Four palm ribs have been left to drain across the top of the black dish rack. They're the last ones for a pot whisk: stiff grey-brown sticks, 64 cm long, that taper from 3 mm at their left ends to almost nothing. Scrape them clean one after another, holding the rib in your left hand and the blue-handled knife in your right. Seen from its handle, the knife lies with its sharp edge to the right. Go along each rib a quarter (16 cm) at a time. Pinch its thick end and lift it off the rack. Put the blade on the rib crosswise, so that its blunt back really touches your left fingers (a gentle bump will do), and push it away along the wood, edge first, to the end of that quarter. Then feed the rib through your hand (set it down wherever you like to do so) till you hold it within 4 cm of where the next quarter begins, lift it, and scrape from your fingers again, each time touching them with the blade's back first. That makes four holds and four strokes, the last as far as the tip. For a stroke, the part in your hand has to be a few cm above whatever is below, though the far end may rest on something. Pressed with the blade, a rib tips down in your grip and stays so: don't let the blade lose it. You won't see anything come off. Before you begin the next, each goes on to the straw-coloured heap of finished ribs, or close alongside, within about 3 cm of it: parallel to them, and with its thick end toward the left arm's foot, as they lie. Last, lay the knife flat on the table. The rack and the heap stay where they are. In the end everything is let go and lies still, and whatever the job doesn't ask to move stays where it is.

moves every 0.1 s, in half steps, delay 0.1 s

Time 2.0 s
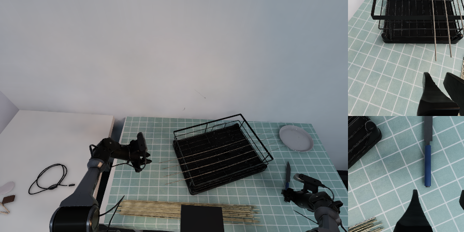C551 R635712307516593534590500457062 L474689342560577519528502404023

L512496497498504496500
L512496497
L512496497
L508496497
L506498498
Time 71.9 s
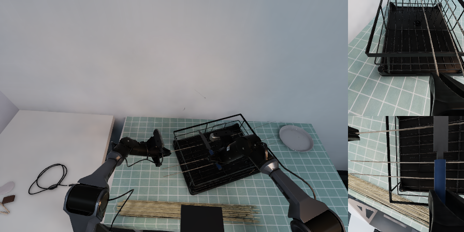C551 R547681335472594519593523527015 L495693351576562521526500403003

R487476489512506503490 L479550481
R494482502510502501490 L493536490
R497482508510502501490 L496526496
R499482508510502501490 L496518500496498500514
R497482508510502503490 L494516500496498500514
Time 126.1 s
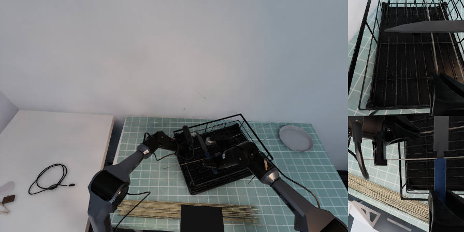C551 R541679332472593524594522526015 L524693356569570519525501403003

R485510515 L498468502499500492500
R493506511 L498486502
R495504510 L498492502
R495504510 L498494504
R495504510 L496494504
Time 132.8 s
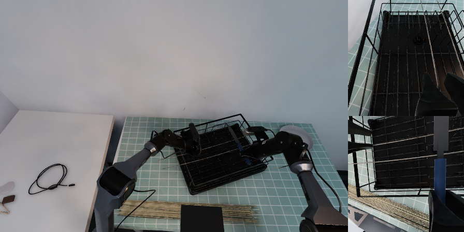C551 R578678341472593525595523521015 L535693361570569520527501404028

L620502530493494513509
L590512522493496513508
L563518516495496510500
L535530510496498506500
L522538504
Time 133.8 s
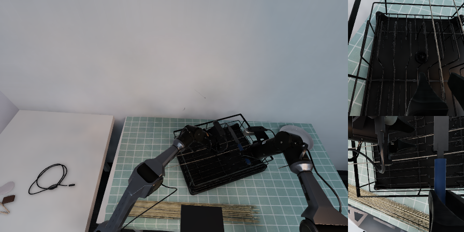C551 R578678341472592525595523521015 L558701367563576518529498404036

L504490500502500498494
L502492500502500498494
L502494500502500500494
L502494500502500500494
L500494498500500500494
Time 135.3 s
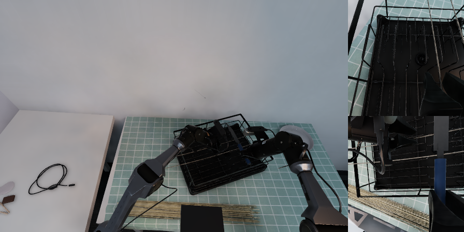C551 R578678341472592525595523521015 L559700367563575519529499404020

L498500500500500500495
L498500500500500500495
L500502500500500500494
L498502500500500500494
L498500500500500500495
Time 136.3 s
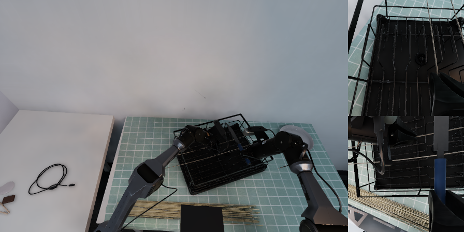C551 R578678341472592525595523521015 L559700367563575519529499404003

hold
R488508507 L500476500504500494500
R477514512 L498450500505500488500
R467522516 L500428502507510481500
R463528517 L504416504507520479500
R475526510 L502440506503516486500
R486522503 L498470504499510492500
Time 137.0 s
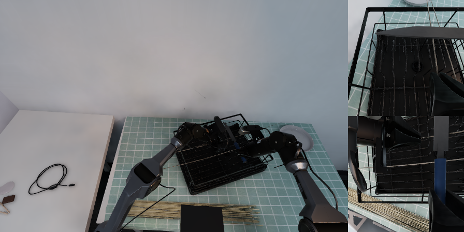C551 R574679344472592528595522522015 L559689367570569517523501403003

R494518498
R496516496 L500514500
R496516496 L502514500
R496518496 L502510500
R496514496 L502508500
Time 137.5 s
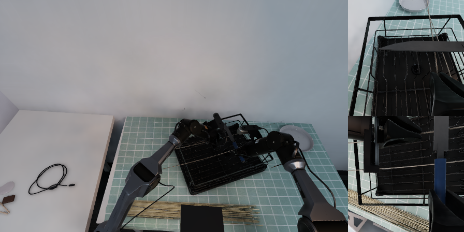C551 R573680344472592528595523522015 L559687367572568515521500402003

R498510498
R498504498
hold
hold
hold
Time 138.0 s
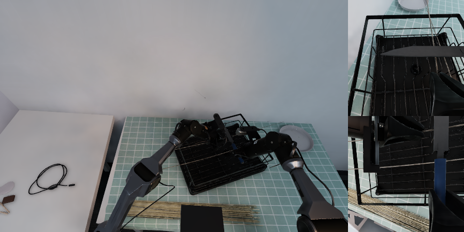C551 R573681344472592526595523521015 L559687367572568514520499402003

hold
R494514500
R490528499502502500490
R484530499
R480522499
R472510498
R466506494 L500494502
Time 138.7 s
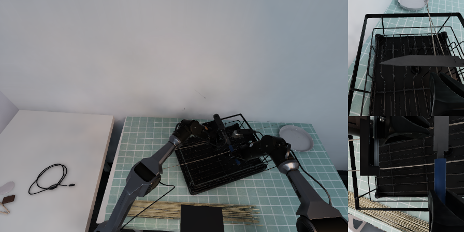C551 R570686344472592527595523521015 L559688367572568514520499402003

R476504494 L500494502
R488504495 L500494502
R514502497 L500494502
R532502500 L500496502
R552502504 L500496502
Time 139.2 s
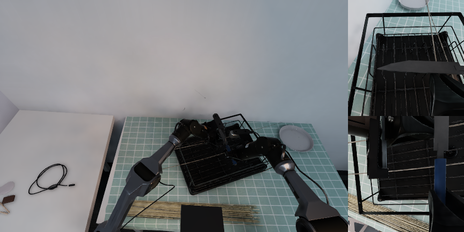C551 R568686344473592528596522520015 L558688367572568514520499402003

R565500508 L500496502
R573502511 L500496502
R577504513 L500496502
R581508514 L500496500
R581510514 L500496500
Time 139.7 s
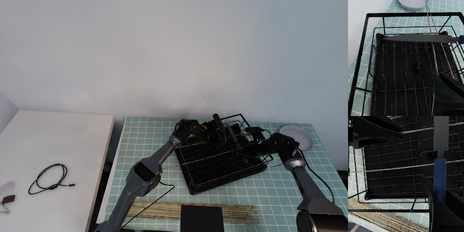C551 R582686348473592529596521521015 L559688367572568514521499402003

R581514514 L500496500502500500507
R581516514
R581518514
R579520515
R571516515
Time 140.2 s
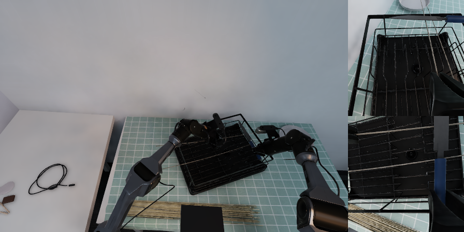C551 R599690352474592528596521520015 L559687367572568515521499402003

R563514514
R539506507 L500504500
R516500503 L500506498
R502494500 L500506498
R498492498 L500506498
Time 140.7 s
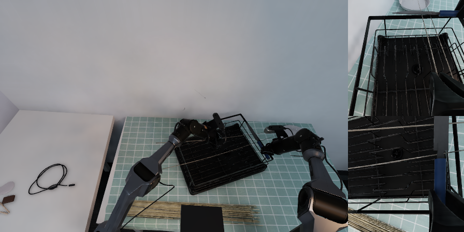C551 R609693354474593527596521520015 L559687368572567515521500402003

R498492498 L500504498
R498492498 L500504498
R498492500 L502504498
R498496500
hold
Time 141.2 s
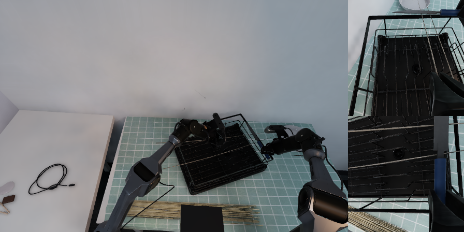C551 R609692354472592527595523521015 L559687368572567515521500402003

hold
hold
R506476500502506502490 L498502468502498494500
R510452501506512504490 L494502438503494486500
R504446468508518503490 L493500404507490479500
R495446434508520501490 L496494386508488475500
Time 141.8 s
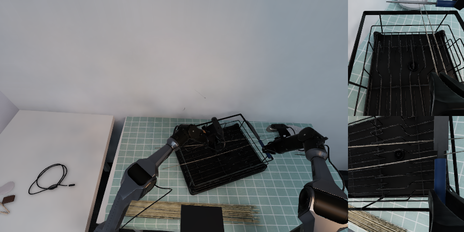C551 R610689354471591529595524519015 L557689361573566516522499403003

R487454401510524501490 L494498378507486481500
R484464385510528503490 L489506376505486490500
R481470377510532503490 L490526408502488494500
R484470379514536503490 L492544438502490496500
R485474397512532503490 L494554474499494508500
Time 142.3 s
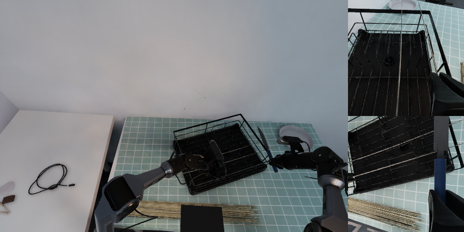C551 R607681334474589537597525506015 L556691337577559523528500404003

R488478411512528503490 L495556492493496521500
R490488447506518502490 L496538502491496519500
R492496472502510502490 L498528502495498512500
R495500490 L498522498497500508514
R498502494 L500516498496500504513
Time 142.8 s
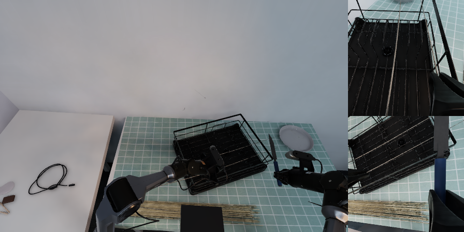C551 R605676319480586547596526492015 L555698334572565525531502405006

R498502496 L500512498496500502508
R498502496 L502510498
L502508498
hold
L516482505
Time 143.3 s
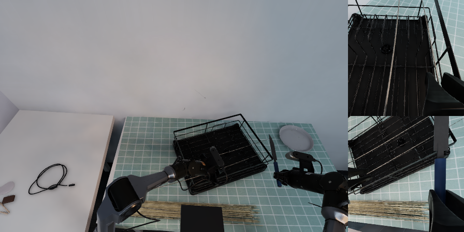C551 R605676318480586547596527491015 L555700334571566524531501405016

L531462510
L556458520
L574466527
L597484533500498502500
L611494538
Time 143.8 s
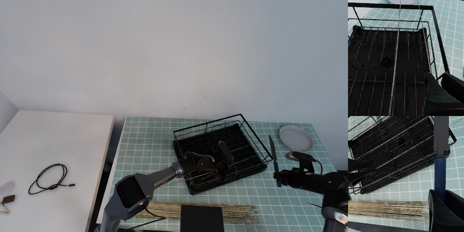C551 R605676318480586547596527491015 L566693338572565524531500405016

L605498537500496502500
L591498534
L568498527502496500500
L554498520
L529500512
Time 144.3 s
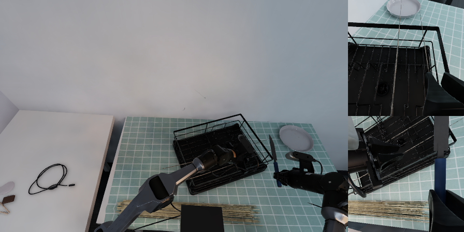C551 R605676318480586547596527491015 L586693345572565524532500405016

L510500505
L500498504
L500494504
L500494504
L500496502
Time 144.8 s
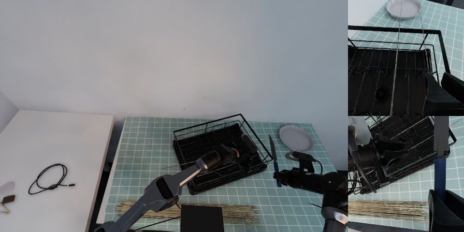C551 R605676318480586547596527491015 L589694346571566525533500405016

hold
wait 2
L502510506
L503522512
L509534511
L511542513
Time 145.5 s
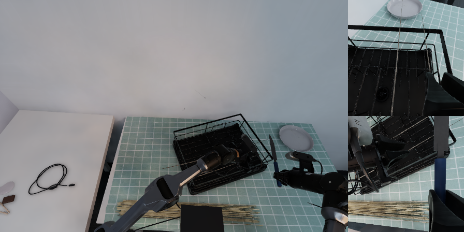C551 R605676318481586547596527491015 L589695346571566525533501406016

L509530511
L505512508
L503498508500498498495
L502492506500498496495
L500494506500500498495
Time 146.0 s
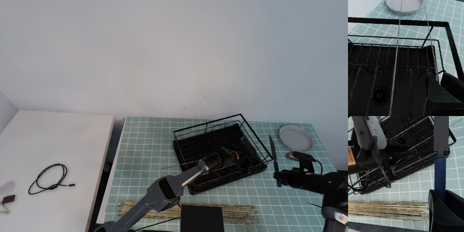C551 R605676318481586547596527491015 L590700347571566525533501406013

L498498504500500500495
L498498504500500500495
L498502504500500500495
L496502504
L498502502
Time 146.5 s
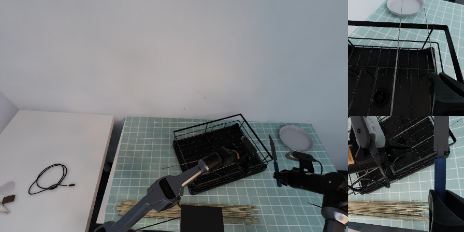C551 R605676318481586547596527491015 L590700347571565526533501406003

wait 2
R482502505498494498490 L486482495500500498507
R463504511494488498490 L473462490
R445504516490484497490 L461440487502500496500
R439506518488482495490 L457420491503500492500
R437506522486482495490 L450422503505516488500
R440508524486480495490 L445434516505534484500
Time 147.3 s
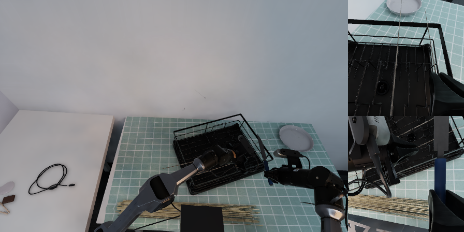C551 R595677320477589541597525499015 L584693345571566524531500405003

R444506524486482495490 L446452524505542484500
R450506524488484495490 L448466524505542486500
R469504516492490495490 L468478508503528492500
R489504509496496496490 L486486495502516496500
R500502506 L499488486500508498500
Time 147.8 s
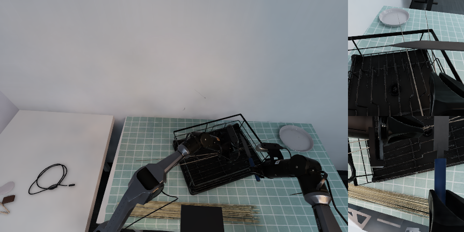C551 R584678324475592531597524508015 L574686351580559509511500401003

R502502506 L501490486
R504502506 L501490488
R504502506 L501490490
R502502504 L501492492
L502494494
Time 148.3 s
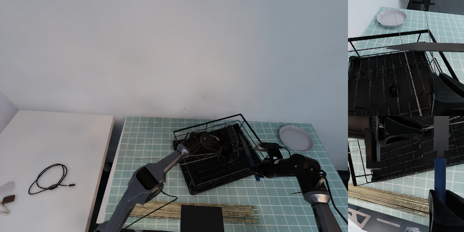C551 R584678324476592531597523508015 L573685350581558507509500400003

L502496494
L502498496
L502500496
hold
hold
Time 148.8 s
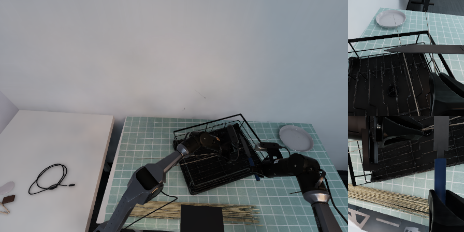C551 R584678324476592530597522508015 L574685350581558506508500400003

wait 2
R494516500
R486532501
R480536499
R478532498
R472520496
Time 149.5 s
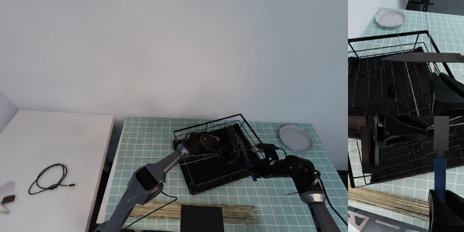C551 R582682325476592531597522509015 L574685349581558506508500400003

R466514496
R476510496
R490508495
R516508495
R538506495
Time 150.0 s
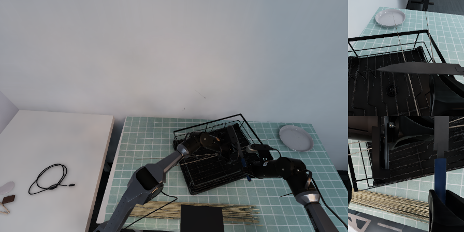C551 R578683326477592532597522507015 L573685349581558506508500400003

R558508496496498500490
R566506495494500502490
R572506497494502502490
R576506499496502504490
R578510499496504504490
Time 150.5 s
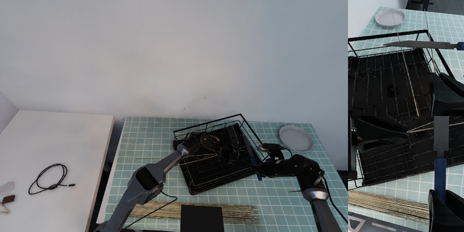C551 R589683326478592532598521506015 L573685349581558506508500400003

R578512499496504504490
R578516501496504504490
R580518500496504504490
R580520502496504504490
R578522503496504504490
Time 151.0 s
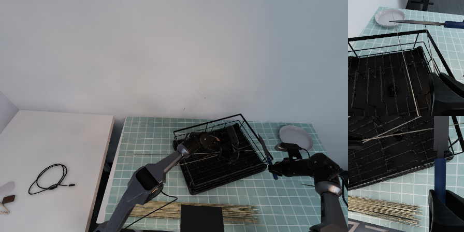C551 R609686328480592533598521501015 L573685349581559506508500400003

R570518503498504504490
R562514502498502506490
R536506500
R514502497
R498498496
